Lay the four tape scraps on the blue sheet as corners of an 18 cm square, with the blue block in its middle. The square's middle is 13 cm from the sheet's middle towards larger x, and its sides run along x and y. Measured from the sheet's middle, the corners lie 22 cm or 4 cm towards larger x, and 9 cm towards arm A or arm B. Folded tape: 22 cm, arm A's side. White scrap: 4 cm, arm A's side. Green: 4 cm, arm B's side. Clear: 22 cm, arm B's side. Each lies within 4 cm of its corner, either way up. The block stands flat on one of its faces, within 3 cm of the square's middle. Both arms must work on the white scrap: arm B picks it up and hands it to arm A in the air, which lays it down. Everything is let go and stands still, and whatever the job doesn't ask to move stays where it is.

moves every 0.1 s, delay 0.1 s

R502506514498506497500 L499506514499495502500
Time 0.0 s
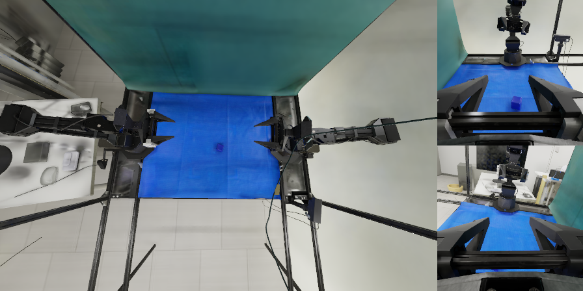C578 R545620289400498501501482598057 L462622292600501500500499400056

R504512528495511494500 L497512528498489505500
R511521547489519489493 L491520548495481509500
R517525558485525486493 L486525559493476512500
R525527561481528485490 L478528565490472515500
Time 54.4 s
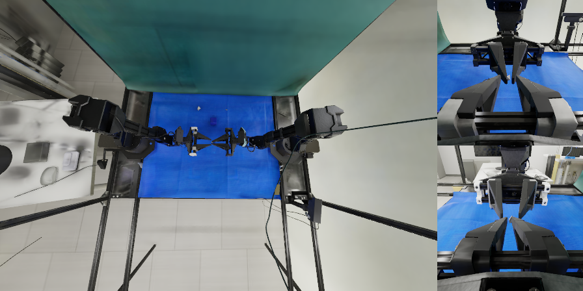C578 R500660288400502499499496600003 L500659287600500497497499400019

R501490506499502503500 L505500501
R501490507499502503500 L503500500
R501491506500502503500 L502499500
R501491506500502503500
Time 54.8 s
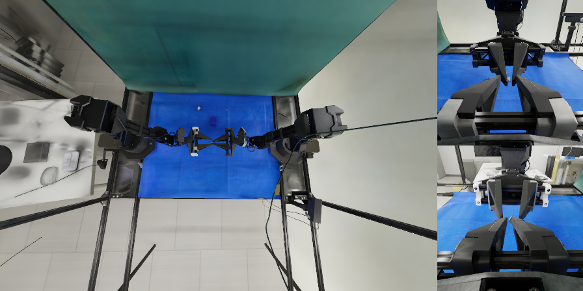C578 R500660288400502499499496600003 L501659287600500498498499400019

R501491506500502503500 L502499501
R501491507499502503500 L502499500
R501490506499502503500
R501491506499502503500
R500490506500502503500
R500490507500502503500
R501491506500502503500
R501491506499502503500
R501491507499502503500
R501491507500502503500
R501491507499502503500
R501491506500502503500
R501491507499502503500
R501491506499502503500
R501491507499502503500
R501491507500502503500
R501491507499502503500
R501492507500502502500
R501492507499502502500
R501492506499502502500
R501491506499502503500
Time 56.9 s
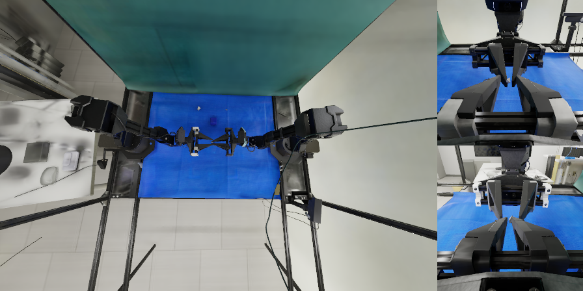C578 R500660288400502499499496600003 L502659287600500498498499400019

R501490506499502503500
R501491506499502503500 L500500499
R501491507499502503500 L499500499
R500490506500502503500 L499501499499500500495
R501491507500502503500 L499500499500500500495
R501491506499502503500 L499501500500500500493
R500490506499502503500 L499501500500500500494
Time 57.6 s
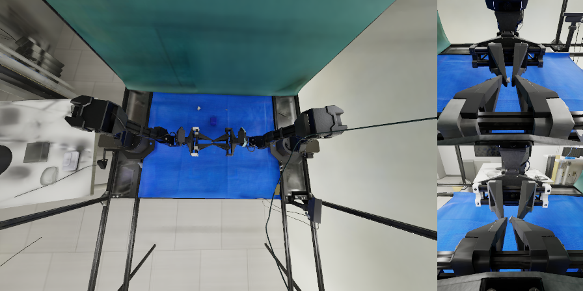C578 R500660288400502499499496600003 L502659287600500498498499400013

R501491507499502503500 L499501500500500500495
R501491507499502503500 L499499500500500500495
R501491507499503503500 L499500500500500500495
R501491507499502503500
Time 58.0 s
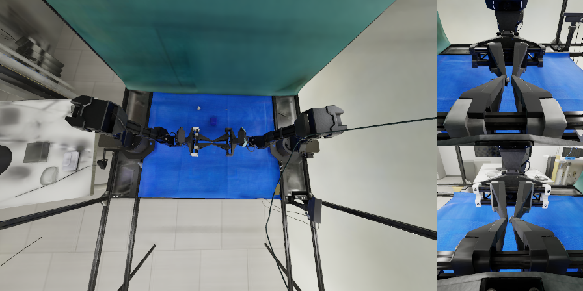C578 R500660288400502499499496600003 L502659287600500498498499400004

R501491506499502503500
R501491507499502503500
R501491506500502503500 L499499499500500500506
R501491506499502503500
R501491507499503503500
R501490506500502503500
R501491506500502503500
R501491507499502503500
R501491506499502503500
R501491506500502503500
R501491506500502503500
R501491506499502503500
R501492506499502502500
R501491506500502503500
R501491506499502503500
R501491506499502503500
R501492506500502502500
R500491506500502503500
R501491506499502503500
R501491506499502503500
R501492506499502502500
R501491507499502503500
R501491506499502503500
R501491506500502502500
R501491506500502502500
R501491507499502503500
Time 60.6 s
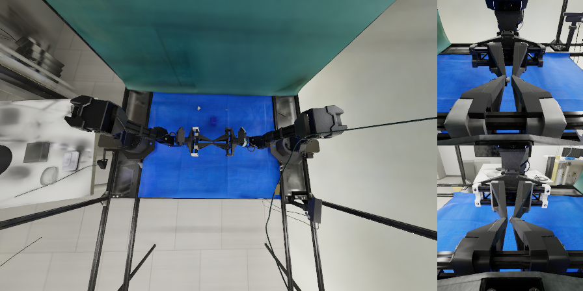C578 R500660288400501499499496600003 L501659287600500498498499400004

R501491506499502503500
R501491506500502503500
R502491506499502503515
R501491506499502503515
R501491506499502503510
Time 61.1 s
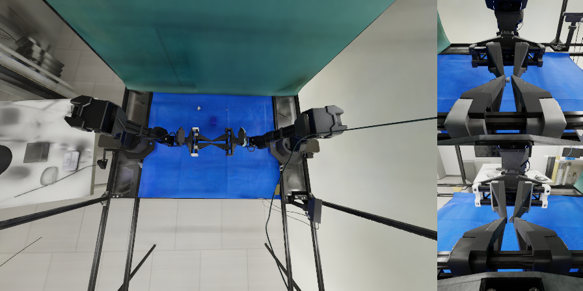C578 R500660288400501499499496600012 L501659287600500498498499400004

R502492506499502502500
R501491506499502503500
R502492506500502502500
R502492506499502502500
R510489506499502503505
R519487506499502503505
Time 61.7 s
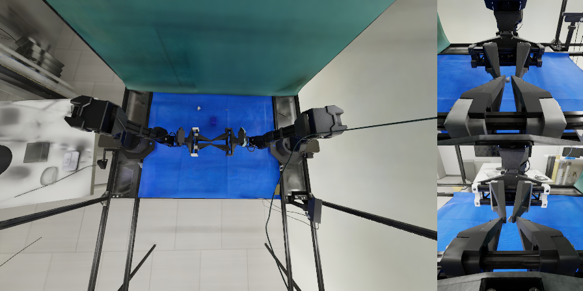C578 R500660288400502499499496600018 L501659286600500498498499400004

R533484506499502503514 L491504504500499502500
R542483506500502503512 L483508509500498504500
R545483506499503503508 L473516520500496509500
R543485505499502502500 L468523529499493513500
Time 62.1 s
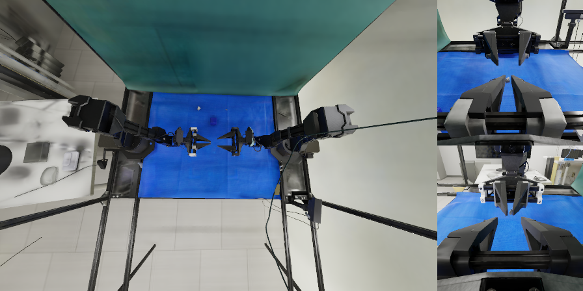C578 R510657288400501499499496600032 L498661287600503498498499400004

R537487505 L464534539499490520500
R531489504 L463542543498489524500
R520492504 L468546540497490523500
R512495505 L473548536496490521500
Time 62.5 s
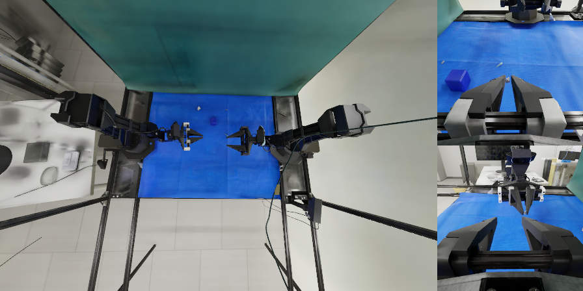C578 R520654289400500500500496600033 L486672299596525508508500400004

R507497504 L480546525496492517500
R506497505 L484545518497494515500
R506498504 L489537511497497511500
R505498505 L493530508498498507500
